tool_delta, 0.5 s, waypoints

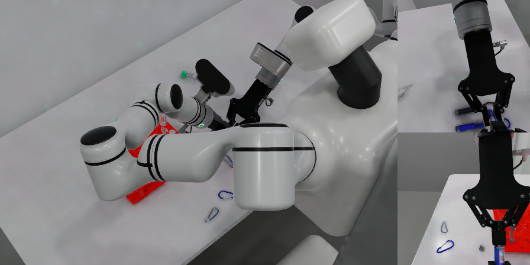R 83 1026 791, -58 59 -56, -69 0 72, 12. L 65 993 774, 42 81 42, 60 11 -80, 1. Camera 1118, 0 80 60, 100 0 0

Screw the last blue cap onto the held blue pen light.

R508499501501503500488 L499500498500500524499
